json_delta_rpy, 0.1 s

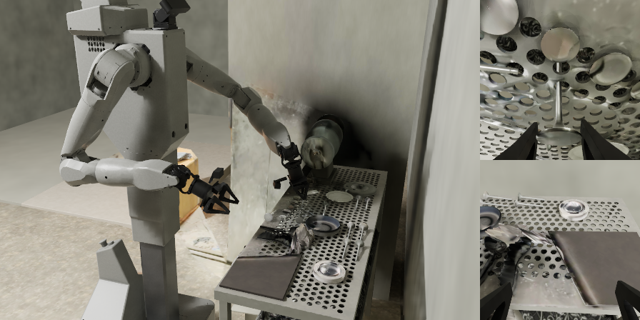R 438 -253 172, 92 -2 -39, -2 -100 0, 89. L 617 161 57, 29 12 -95, -40 91 0, 36. Base. Head 0 52. Camera 891 -1571 849, -29 90 -34, 95 30 0

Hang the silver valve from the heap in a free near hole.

{"left": {"position": {"x": -0.9, "y": 0.1, "z": -2.3}, "rotation": {"roll": -0.1, "pitch": 0.6, "yaw": 0.1}, "grip": 0.34}}
